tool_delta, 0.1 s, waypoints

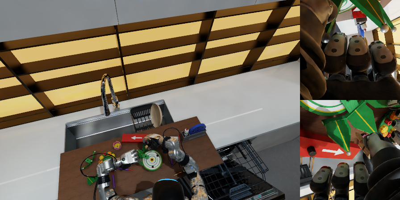R -27 859 349, -54 73 -41, 62 1 -79, 14, tips 14 -93 141, 11 -117 139, 12 -90 92, 28 -90 92, 44 -95 87. L -76 914 292, 44 86 24, 85 -49 20, 4, tips -4 105 129, -7 119 129, 0 97 84, 14 99 85, 28 102 82. Camera 1038, -1 78 63, 100 1 0

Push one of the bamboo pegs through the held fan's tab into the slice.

R505508528499500499486t500500500m500500500 L500500500500500499496t500499501i500500500
